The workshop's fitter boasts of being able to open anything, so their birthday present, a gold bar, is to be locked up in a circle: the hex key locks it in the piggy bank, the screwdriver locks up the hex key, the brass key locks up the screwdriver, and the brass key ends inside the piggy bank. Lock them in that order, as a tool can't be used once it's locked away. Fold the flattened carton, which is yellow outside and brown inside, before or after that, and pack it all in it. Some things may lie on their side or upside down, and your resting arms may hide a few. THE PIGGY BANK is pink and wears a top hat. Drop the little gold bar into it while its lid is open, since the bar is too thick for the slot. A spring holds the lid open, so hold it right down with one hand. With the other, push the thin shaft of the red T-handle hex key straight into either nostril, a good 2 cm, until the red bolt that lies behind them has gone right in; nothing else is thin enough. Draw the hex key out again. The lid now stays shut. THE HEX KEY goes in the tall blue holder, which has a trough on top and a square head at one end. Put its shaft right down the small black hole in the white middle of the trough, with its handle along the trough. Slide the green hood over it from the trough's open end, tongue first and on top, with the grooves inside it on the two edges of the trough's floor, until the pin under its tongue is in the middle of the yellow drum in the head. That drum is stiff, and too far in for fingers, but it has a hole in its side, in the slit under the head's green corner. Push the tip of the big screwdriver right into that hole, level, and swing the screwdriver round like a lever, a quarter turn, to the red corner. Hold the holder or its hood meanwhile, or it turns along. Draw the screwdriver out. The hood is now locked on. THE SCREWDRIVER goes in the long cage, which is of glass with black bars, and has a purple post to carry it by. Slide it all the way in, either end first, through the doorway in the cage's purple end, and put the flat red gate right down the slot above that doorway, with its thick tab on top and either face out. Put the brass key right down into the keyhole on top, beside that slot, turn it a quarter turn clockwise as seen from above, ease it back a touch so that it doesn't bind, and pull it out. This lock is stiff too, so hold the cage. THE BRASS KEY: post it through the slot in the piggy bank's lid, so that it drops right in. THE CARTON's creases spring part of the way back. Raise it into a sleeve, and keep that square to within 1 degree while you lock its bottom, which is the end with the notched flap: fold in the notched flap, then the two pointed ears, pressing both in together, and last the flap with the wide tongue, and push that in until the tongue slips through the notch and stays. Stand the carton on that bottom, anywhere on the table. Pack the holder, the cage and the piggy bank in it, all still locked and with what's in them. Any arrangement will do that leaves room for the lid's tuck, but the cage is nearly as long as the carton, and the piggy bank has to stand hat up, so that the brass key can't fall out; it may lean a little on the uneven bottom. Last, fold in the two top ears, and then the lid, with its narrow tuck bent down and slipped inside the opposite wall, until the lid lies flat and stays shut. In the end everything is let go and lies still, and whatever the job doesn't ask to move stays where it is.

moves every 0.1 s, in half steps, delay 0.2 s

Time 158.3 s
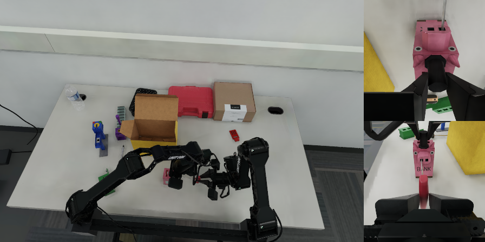C557 R525766337415551512514501599014 L490757343457590503489499401018

L498508498
L498508500
L500508498
R496500498 L498510498
R496498498 L498510500
R496500500 L498508498
R496500500 L500508500
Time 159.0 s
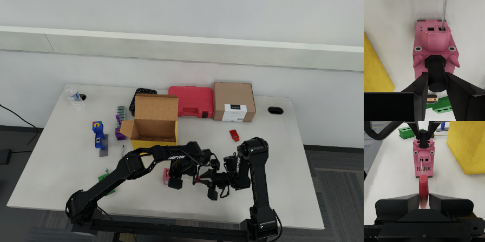C557 R524766337415551512514501599014 L490757343456590503489499401018

R496498500 L500508500
L500508498
L500508500
L500508498
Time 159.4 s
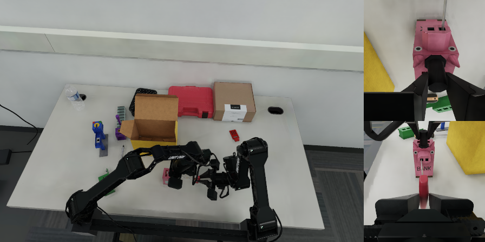C557 R524766337415551512515502599014 L490757343456590503489499401018

L500508498
L500508500
L500510498
L500508500
L498510500
L500508498
L500508498
L500510500
L500508498
R506498500 L502508498
R516500499 L500508498
R528500494 L500508500
R536500495 L500508500
